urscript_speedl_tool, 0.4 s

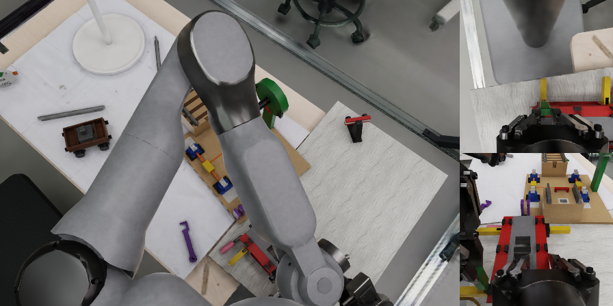R 147 963 142, -51 64 57, 75 0 67, 30. L 117 927 57, 0 100 1, -67 -1 75, 16. Camera 1016, 0 93 37, 100 0 0

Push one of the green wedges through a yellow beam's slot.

speedl(in_tool([0.000, 0.000, 0.000, 0.00, 0.00, 0.00]), a=5) # right
rq_move(200) # right
speedl(in_tool([0.000, -0.001, 0.011, 0.00, 0.01, 0.00]), a=5) # left
rq_move(255) # left
